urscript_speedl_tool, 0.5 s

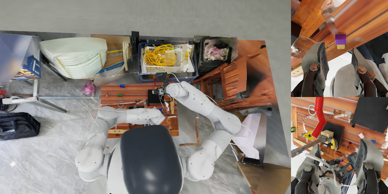R 80 1047 369, -44 86 26, 89 39 23, 55. L 37 1275 157, -14 98 -16, 74 0 -68, 37. Camera 1325, 0 95 30, 100 0 0

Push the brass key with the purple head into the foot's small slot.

speedl(in_tool([0.000, 0.000, 0.000, 0.00, 0.00, 0.00]), a=5) # right
rq_move(143) # right
speedl(in_tool([0.001, -0.001, 0.039, 0.01, 0.01, -0.01]), a=5) # left
rq_move(176) # left
